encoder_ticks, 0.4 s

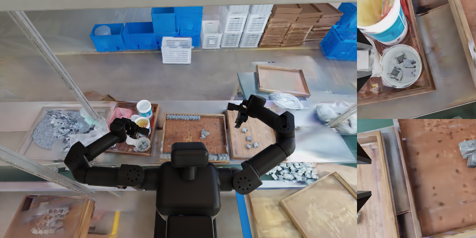R joints -121 -57 137 -89 -41 31 66, 463 -378 217, -11 16 -98, 96 -24 -15, 39. L joints -97 86 -108 -126 -7 24 -70, 385 357 201, 16 0 -99, -94 30 -15, 30. Camera -198 20 1274, 56 3 -83, 1 -100 -2
667,1396,3611,1031,1577,2397,2795,39,942,3030,825,615,1970,2317,1255,30

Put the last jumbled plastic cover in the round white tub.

667,1396,3611,1031,1577,2397,2795,38,968,3014,803,631,1964,2320,1295,19
